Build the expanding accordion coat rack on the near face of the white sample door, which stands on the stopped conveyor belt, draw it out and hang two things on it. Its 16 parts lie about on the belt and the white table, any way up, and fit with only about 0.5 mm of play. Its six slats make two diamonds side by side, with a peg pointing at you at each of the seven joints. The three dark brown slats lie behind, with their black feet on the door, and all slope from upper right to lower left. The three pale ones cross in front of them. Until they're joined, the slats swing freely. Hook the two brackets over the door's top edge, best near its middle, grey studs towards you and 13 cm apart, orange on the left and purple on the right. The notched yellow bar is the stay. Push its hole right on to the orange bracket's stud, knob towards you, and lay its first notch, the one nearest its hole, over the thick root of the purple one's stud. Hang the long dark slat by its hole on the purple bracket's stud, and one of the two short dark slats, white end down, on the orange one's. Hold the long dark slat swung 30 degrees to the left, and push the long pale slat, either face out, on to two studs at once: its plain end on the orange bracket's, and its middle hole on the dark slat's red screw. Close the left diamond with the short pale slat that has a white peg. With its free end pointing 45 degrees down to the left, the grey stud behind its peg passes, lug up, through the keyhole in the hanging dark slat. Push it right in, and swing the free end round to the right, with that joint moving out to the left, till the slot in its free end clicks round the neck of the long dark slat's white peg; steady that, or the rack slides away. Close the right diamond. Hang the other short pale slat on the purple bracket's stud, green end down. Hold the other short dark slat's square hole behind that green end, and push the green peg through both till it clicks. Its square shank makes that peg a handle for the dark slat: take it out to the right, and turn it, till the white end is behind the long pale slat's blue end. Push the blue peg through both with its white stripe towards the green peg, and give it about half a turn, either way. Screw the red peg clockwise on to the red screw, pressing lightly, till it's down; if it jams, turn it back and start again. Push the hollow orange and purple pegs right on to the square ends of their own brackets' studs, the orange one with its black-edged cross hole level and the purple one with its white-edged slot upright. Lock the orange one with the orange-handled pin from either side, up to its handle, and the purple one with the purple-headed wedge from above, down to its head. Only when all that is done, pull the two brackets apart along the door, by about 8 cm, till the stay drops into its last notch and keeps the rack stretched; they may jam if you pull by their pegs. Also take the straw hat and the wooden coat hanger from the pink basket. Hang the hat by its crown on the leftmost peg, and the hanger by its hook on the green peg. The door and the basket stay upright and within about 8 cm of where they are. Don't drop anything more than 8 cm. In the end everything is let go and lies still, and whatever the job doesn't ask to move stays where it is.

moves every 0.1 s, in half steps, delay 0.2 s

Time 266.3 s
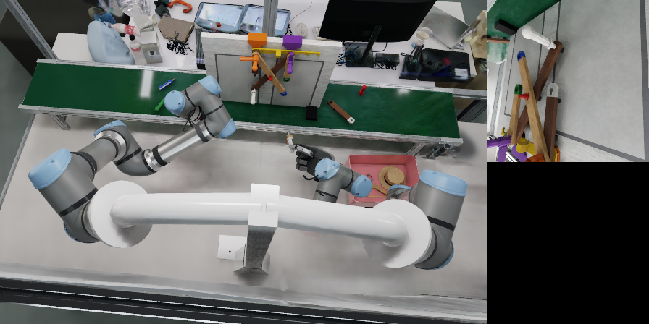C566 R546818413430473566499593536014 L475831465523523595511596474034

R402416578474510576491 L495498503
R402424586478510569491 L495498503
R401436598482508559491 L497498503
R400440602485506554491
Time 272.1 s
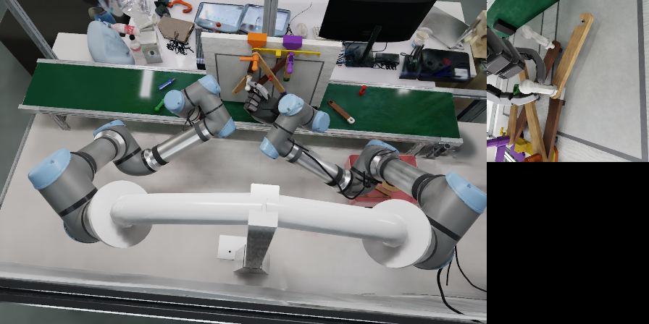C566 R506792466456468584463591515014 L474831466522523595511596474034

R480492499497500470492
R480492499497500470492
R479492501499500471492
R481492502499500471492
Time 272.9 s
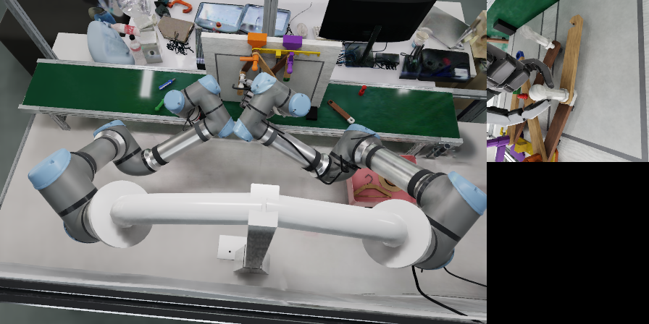C566 R499790467450488586497599512014 L474831466522523595511596474034

R486494499499500471492
R488494499498500473492
R494496499497498477492
R497498497498500483492
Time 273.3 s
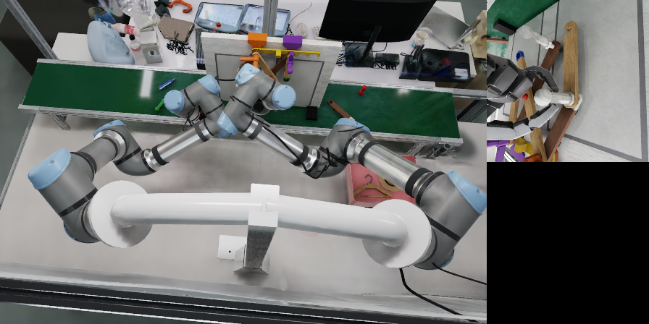C566 R497789467449499586516598511014 L474831466522523595511596474034

R499498498500500492492
hold
hold
hold
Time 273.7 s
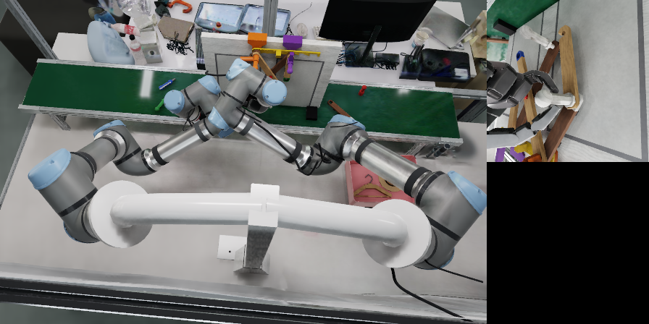C566 R496788467449503586523597510014 L474831466522523595511596474034

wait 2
R500502498497500497492
R502500499
R502498499495498497492
R500494500
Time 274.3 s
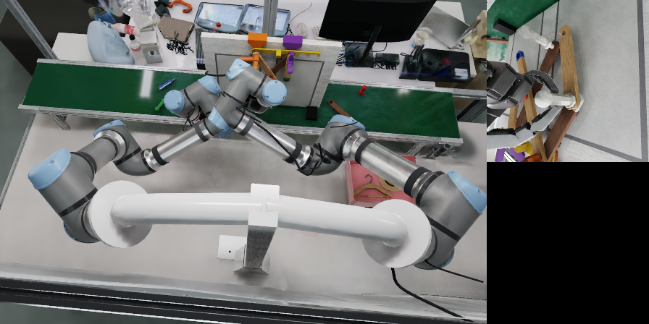C566 R496789467449505586524597509014 L474831466522523595511596474034

hold
hold
hold
hold
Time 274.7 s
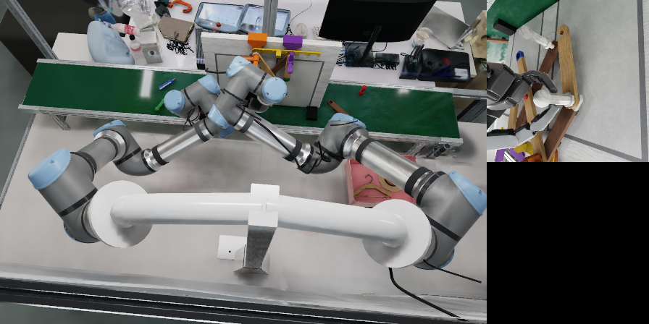C566 R496788466448506585524597508014 L474831466522523595511596474034

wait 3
R502502500499502496492
R502502500498502491492
R502502500500502484492
R499502498501500480492
R499502498502500484492
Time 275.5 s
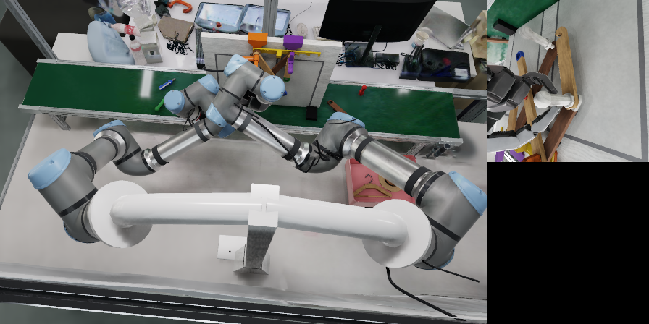C566 R497788467449509586529595507014 L474831466522523595511596474034

R499502498504498491492
R499504498
R500504498
R502506500
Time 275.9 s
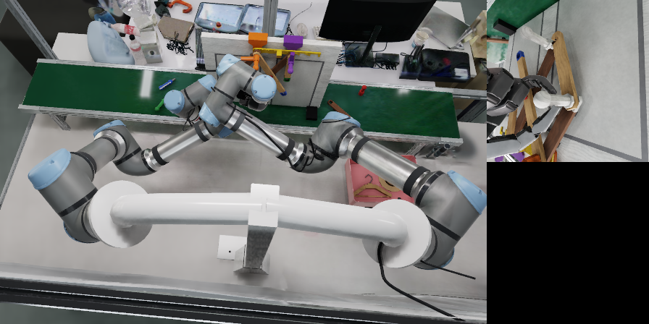C566 R497788466449511585536593510014 L474831466522523595511596474034

R502506500
R500506500
R500504500
hold
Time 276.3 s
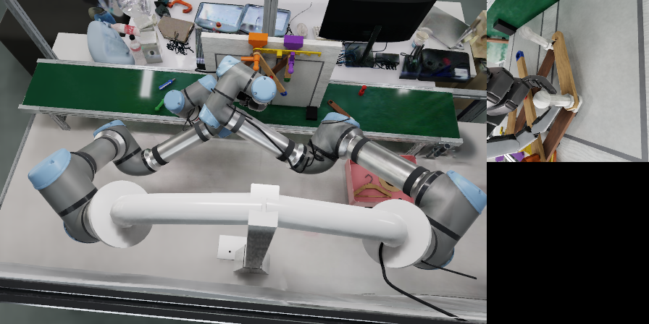C566 R497788467449511585536593510014 L474831466522523595511596474034

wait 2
R500500500500498498492
hold
R500498500501496494492
R500496500502498492492
R498496500501498488492
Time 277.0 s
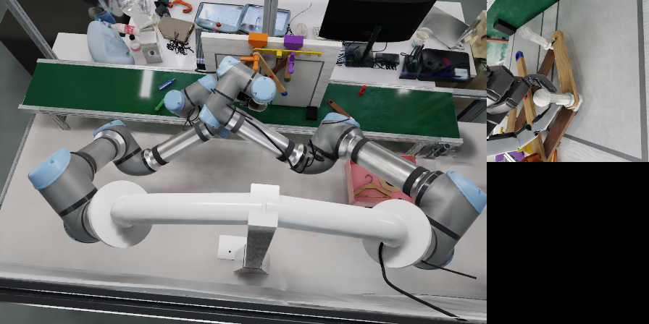C566 R497789467448511585537592510014 L474831466522523595511596474034

R496494499499498487492
R496494499499498485492
R496494499499500485492
R498496500499500485492
